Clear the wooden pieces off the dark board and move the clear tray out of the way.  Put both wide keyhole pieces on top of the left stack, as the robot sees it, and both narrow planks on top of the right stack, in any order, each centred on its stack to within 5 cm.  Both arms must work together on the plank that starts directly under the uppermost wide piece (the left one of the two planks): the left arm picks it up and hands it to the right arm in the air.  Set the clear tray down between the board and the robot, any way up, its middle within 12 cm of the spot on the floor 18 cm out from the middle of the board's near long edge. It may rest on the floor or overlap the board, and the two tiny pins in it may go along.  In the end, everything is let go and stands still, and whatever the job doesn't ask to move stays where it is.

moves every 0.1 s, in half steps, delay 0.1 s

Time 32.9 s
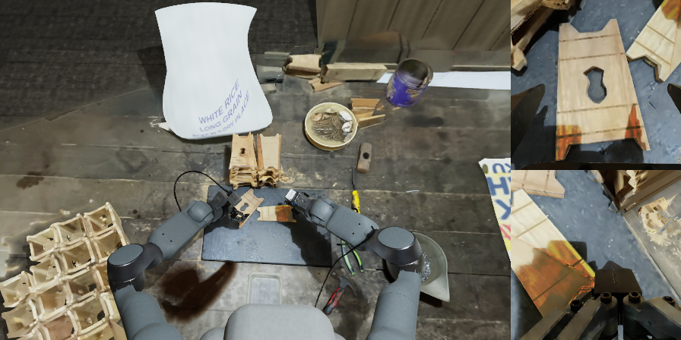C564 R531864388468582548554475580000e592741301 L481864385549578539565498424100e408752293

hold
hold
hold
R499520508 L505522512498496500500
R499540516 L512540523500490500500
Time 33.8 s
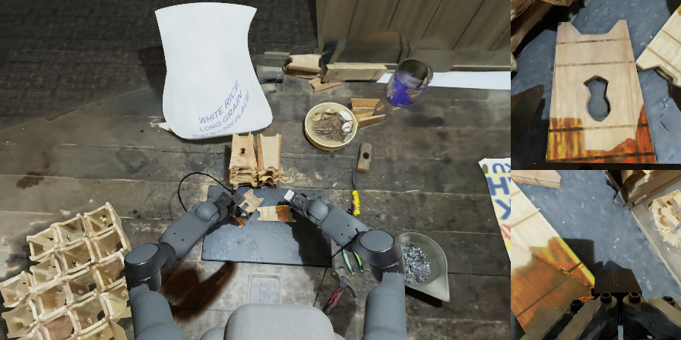C564 R530875391466581547554475581000e581749300 L485872390547577542569497428101e419758295

R510526503 L499534514500494500500
R504520500 L494538506
R503510480 L490530505
R501504458 L490524501
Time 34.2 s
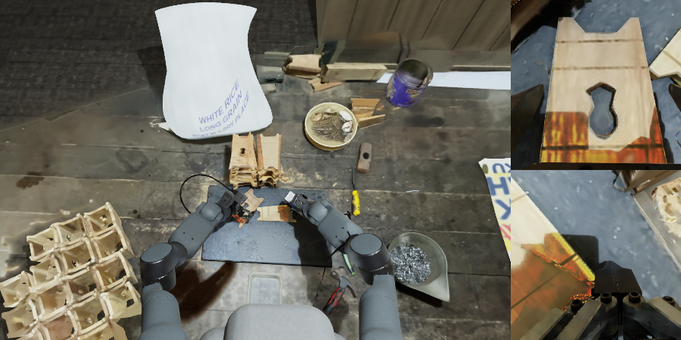C564 R531880391467581548554474580000e577753299 L486878392547577543572496430101e427761296

R496502442e563496480 L490514501500498502472
R488500437e558498476 L496506498500500502472
R477500433 L498500500500500502480
R477500431 L498500500500500502483
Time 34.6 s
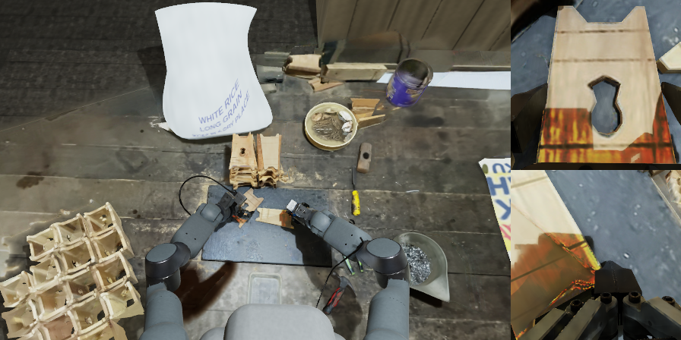C564 R533880382469581549554473580000e587752296 L485880392546577544572496431091e430762296

R481478455 L498500500500500500483
R488458477 L498500500500500500483
R491450491498494504517 L498480498
R489456487495488510517 L498460498
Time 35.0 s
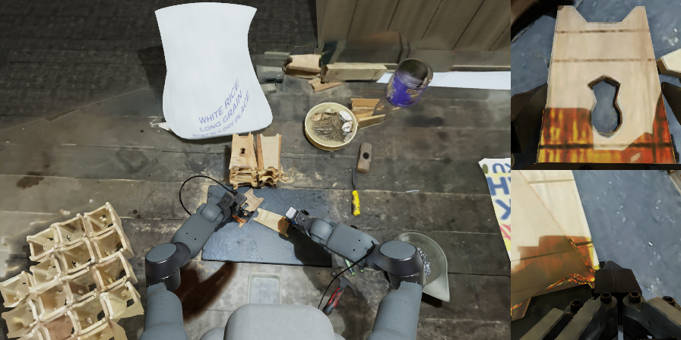C564 R531876374467582547554475581001e595748294 L485880392545578543572497431091e428761296

R493472482493486511535 L506436496
R499482486495488508525 L518428493
R497486488494490506516 L519434491
R500492494496492504500 L518456495e469494486
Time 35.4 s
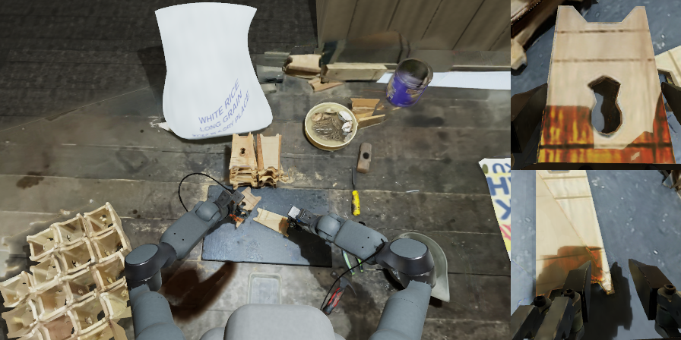C564 R530871370458581540548483586036e600744294 L483870390544579543573497431091e417757294

R499488492496490506522 L514476501e489502491
R503486482493486511521 L508492499
R505484484493486511535
R507486489494488506524
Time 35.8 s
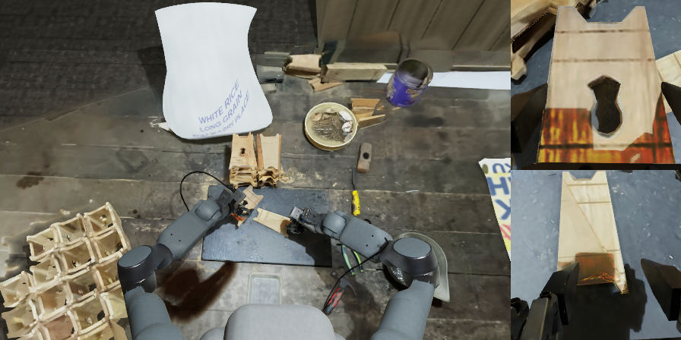C564 R529868367449580532542491590060e601743294 L485866390545578543572497431091e414757293

R503488490494490506515 L502496502
R504494498498494504500e504504494 L502496502
R506494498498494502522e504504494
R501492490496494504522
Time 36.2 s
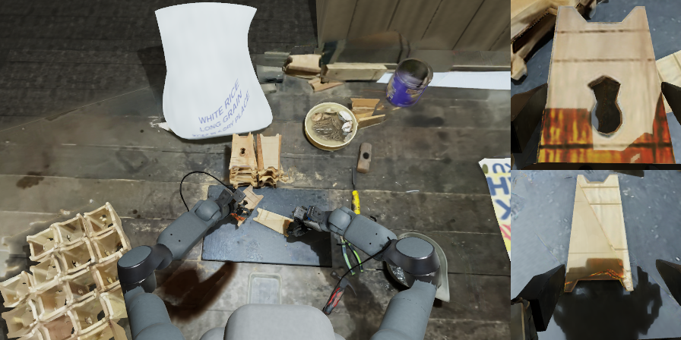C564 R530866365444579525536495593082e602742294 L485866390545578544572497431091e414757293

R501490490496492506515
R501492492496492506500
R504496500
R500498504
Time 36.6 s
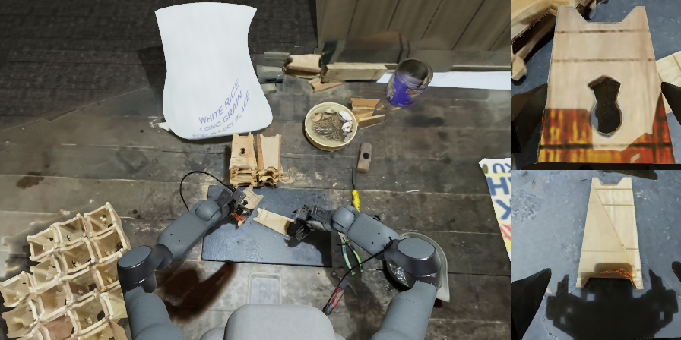C564 R530865363440577520531500595100e603742293 L485866390545578544572496431091e414757293

R496496502
R494496502
R494496502
R494496502
R496498502
hold
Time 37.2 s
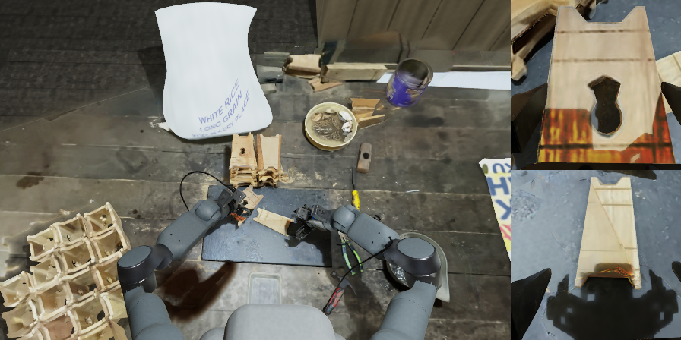C564 R530865363440577520531500595100e602742293 L485866390545578544572496431091e414757293

hold
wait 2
R486518507 L500476500
R471536512498502498500 L500452500
R470540506 L502430504504496500490
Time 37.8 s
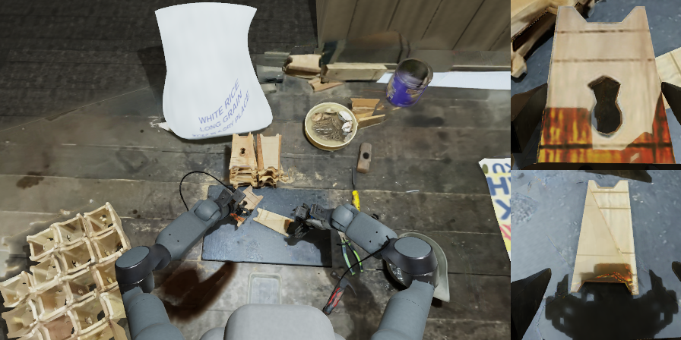C564 R528867365440577520531499595100e600744294 L484864389545578543572496431091e412756292

R486532503 L506422502504490500490
R496526506 L510424497502490498490
R490524505 L512424495502490498490
R488524503 L506424496502486500490
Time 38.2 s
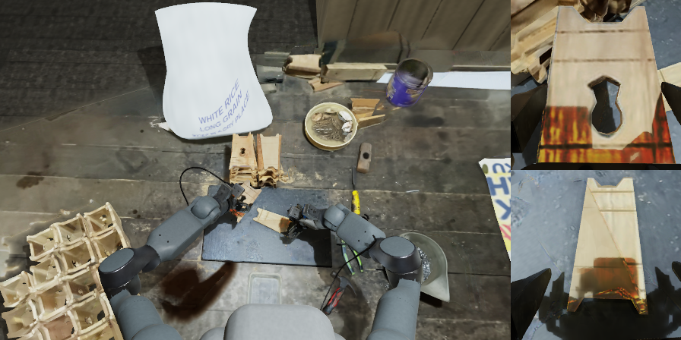C564 R524872366440578520532500595100e592748296 L483849390541578547577498436091e404752289

R490526503 L508422495502486498490
R494528500 L510424497502484498490
R498528500 L504424504502482500490
R502528498498502498500 L506424504502482498490e488482505
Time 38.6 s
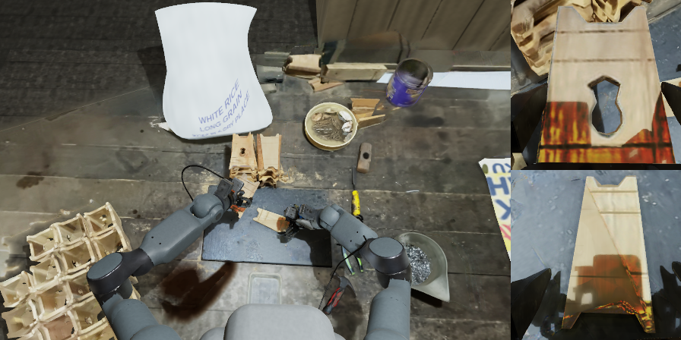C564 R521876367440578520532500595100e586752296 L483834390535578552585498447091e399750287

R504524498 L504432524502480498490e499478520
R502520498 L499442544502478502490
R504516498 L504448550502478502490
R504512496500502500460 L502464560502480500490
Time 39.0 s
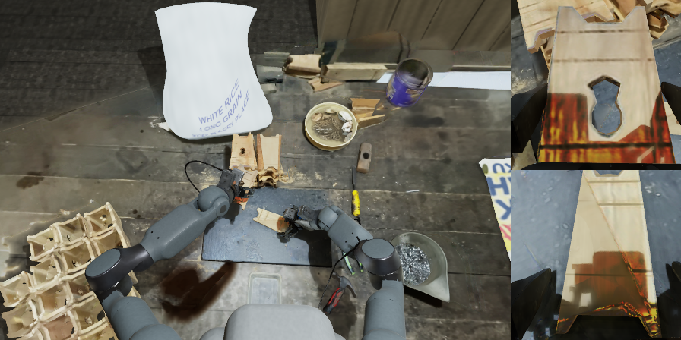C564 R521880367441578520532500595100e582755296 L483822395526577558592499460091e400748290

R504506496500502500460 L497480572502480500490e535478548
R502504496500500500460 L491490577502480500490e540470553
R502504496500500500478 L488498579502482504490
R504504496500500500478 L489508575500482504490
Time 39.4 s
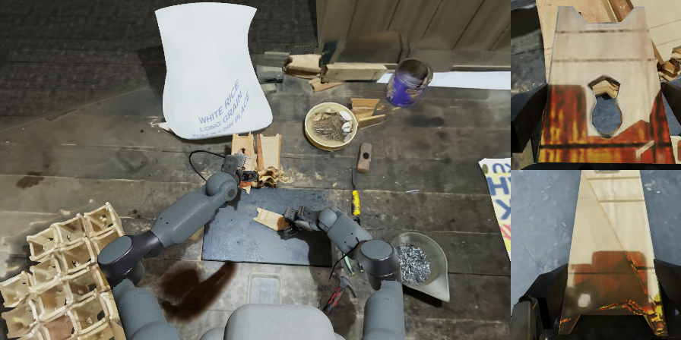C564 R521880367441578520533500595073e582755295 L483817409519576562596498473091e408745298

R502502496500500500477 L489510575500482502490
R502502496 L487508577500482500490e559480544
R502502496 L487508577500482500490e563474546
L485508577502482504490
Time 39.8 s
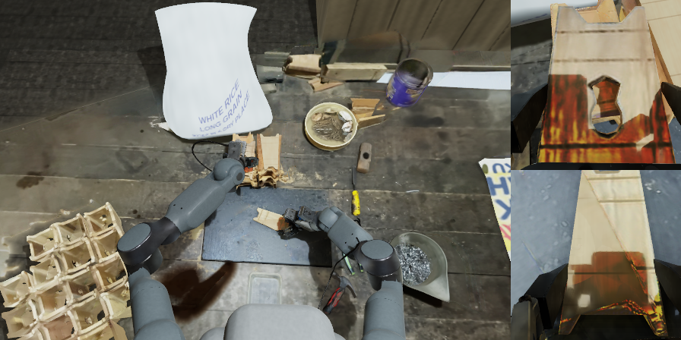C564 R521880367441578521533500594073e583755295 L483819423512576563599498484091e421744306

R502482496 L487522571500482504490
R502464496 L487538567500482502490
R496464502e536484497 L483528541500488502490
R488450499e546478495 L477526516500494504490
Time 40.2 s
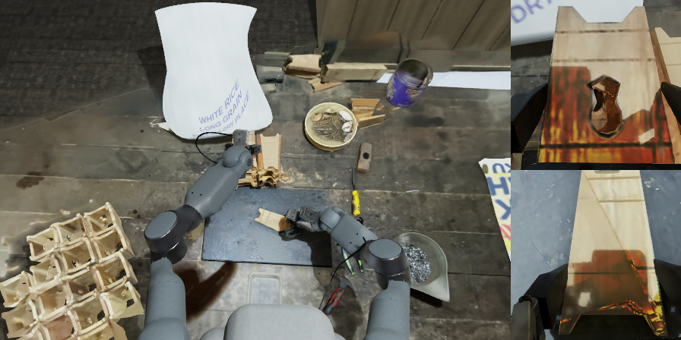C564 R523878366442579520533500594073e588752295 L484823436505576565600498494091e436742313

R487432489 L484524507
R489430493 L500524502
R484456499 L498522498e512494505
R484482499 L496520498e510492505
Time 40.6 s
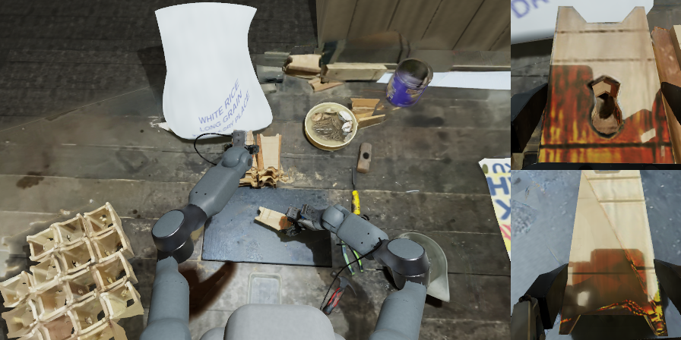C564 R522868364441578520533500594073e597747294 L482827438503576565600499496091e440742313

R496494504 L494508502500500502514
R498494506 L496502502500500500512
R500494506 L498500502500500500510
R500494506
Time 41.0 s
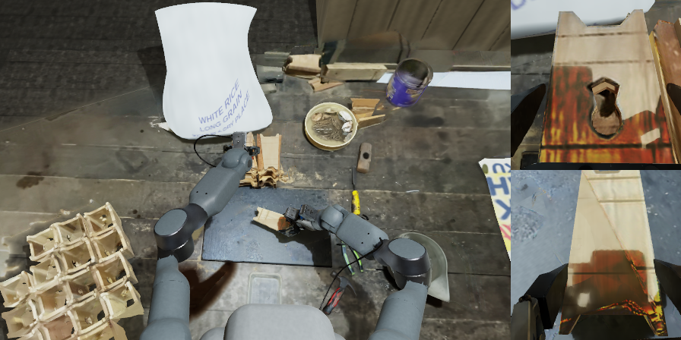C564 R521867363441578520533501595073e598746294 L482829438503576565600499496100e441741314

R498494506
R498496504
L496472498
L494444494
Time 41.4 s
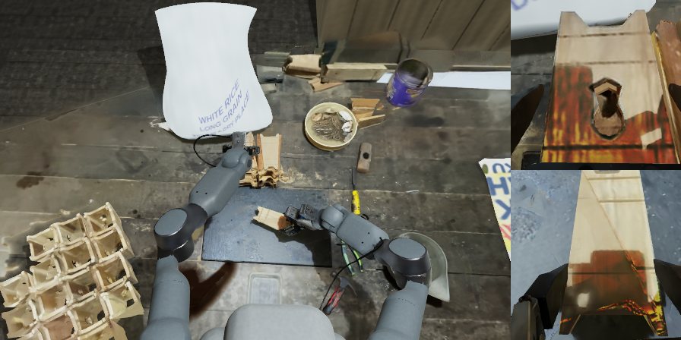C564 R521867364441578520533500595073e598746294 L481828437503576565600500496101e439740314

L479432489502504500500
L473440480502508498500e415470492
L462448473500510500500e411466488
L477462482500508502500
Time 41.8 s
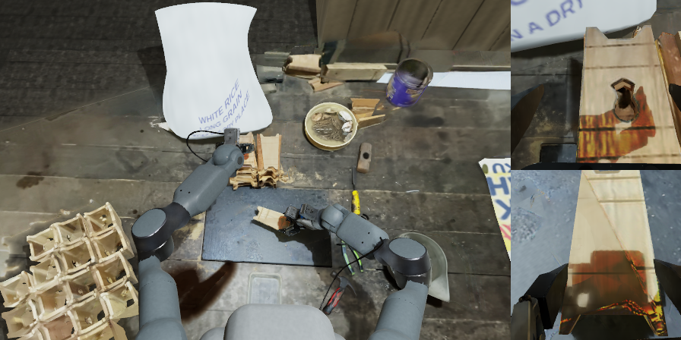C564 R521867364441578520533500595073e598746294 L474817435505576565600499494101e426736312

L478466477500508500500
L466464468500510500500
L446458470502508500500
L472470478502508500500
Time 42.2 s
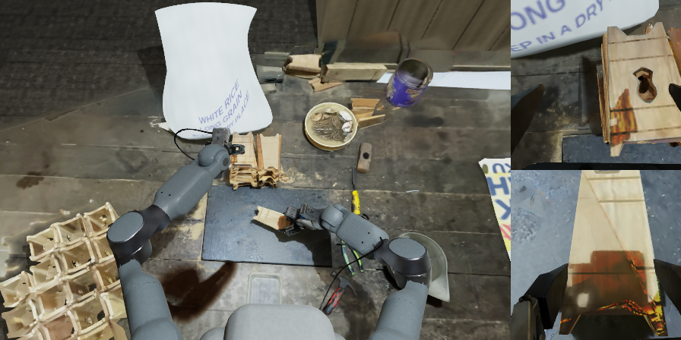C564 R521866364441578520533500594073e598746294 L466810430507576564599500489101e413732309

L476468476500508500500e451460485
L464462470500510500500e442450480
L446456472502510502500
L466472476500508500500
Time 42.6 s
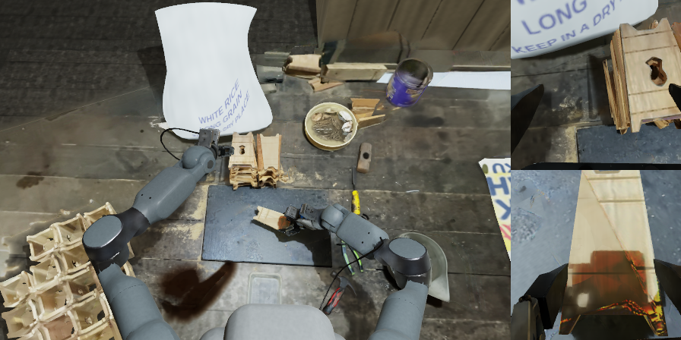C564 R521866364441578520533500594073e598746294 L458803424511576564599500483101e402725304

L480476479500506500500
L479478481500506500500e471466484
L475478484e471460486
L477482486500504502500
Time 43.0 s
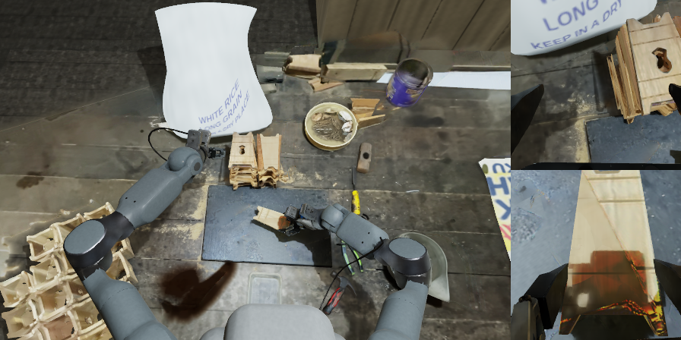C564 R521866364441578520533500594073e598746294 L452798420514576563598499479101e394720300

L487486487
L489490491
L491492493500504500500
L489492493e490470497
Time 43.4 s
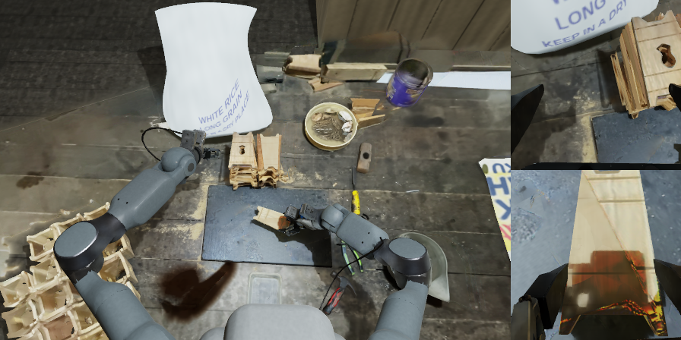C564 R521866364441578520533500594073e598746294 L449796418515576563597500477101e391716298

L485492493e490464497
L487490493
L494494494
L498498496
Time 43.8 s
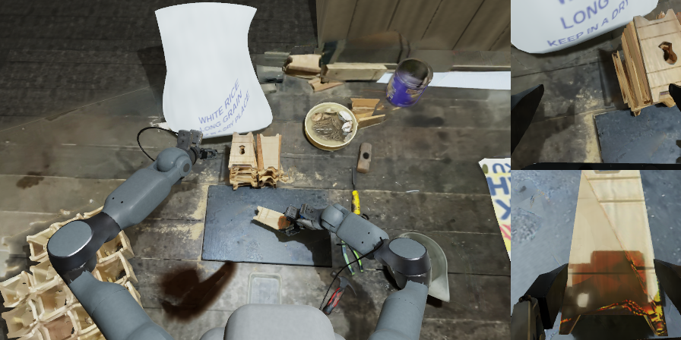C564 R521866364441578520533500594073e598746294 L447794417515576563597500476101e390711297

hold
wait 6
R496474504500508500490
R494448506500518500490
R491410511500526500490
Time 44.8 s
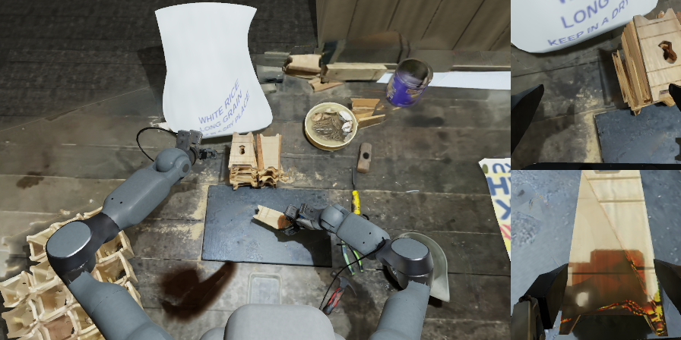C564 R521864365442578523537500593073e600744293 L447794417515576563597500476101e389711297

R482390507500532502490
R475376510500534504490
R474378506500532502490
R477384518502534502490e526494476
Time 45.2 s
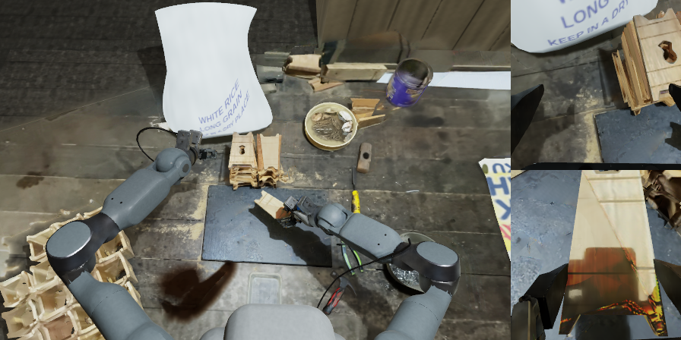C564 R520843368450579537560500580073e611738289 L447794417515576563597500476101e389711297

R476392528502536502490e511504487
R479416540500536502490
R482434551500536502490
R484458561500532500490
